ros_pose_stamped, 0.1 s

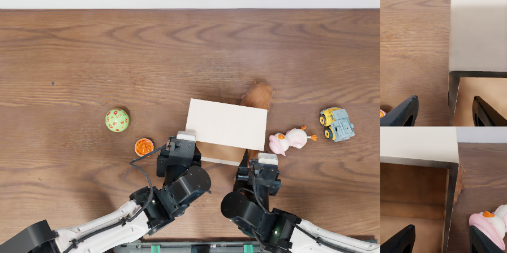R 229 -137 110, 95 -14 -28, -13 -99 3, 47. L 261 43 108, 88 -12 -46, -15 -99 -2, 47. Camera 34 34 879, 33 -1 -94, -1 -100 1
right_pose: {position: {x: 0.2295, y: -0.1369, z: 0.1104}, orientation: {x: 0.798, y: -0.045, z: 0.599, w: 0.051}}
right_gripper: {position: 0.0469}
left_pose: {position: {x: 0.2609, y: 0.0434, z: 0.1084}, orientation: {x: 0.851, y: -0.067, z: 0.520, w: 0.029}}
left_gripper: {position: 0.0470}

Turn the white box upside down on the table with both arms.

right_pose: {position: {x: 0.2048, y: -0.1373, z: 0.1173}, orientation: {x: 0.803, y: -0.049, z: 0.592, w: 0.040}}
right_gripper: {position: 0.0516}
left_pose: {position: {x: 0.2297, y: 0.0473, z: 0.1197}, orientation: {x: 0.848, y: -0.068, z: 0.524, w: 0.044}}
left_gripper: {position: 0.0521}
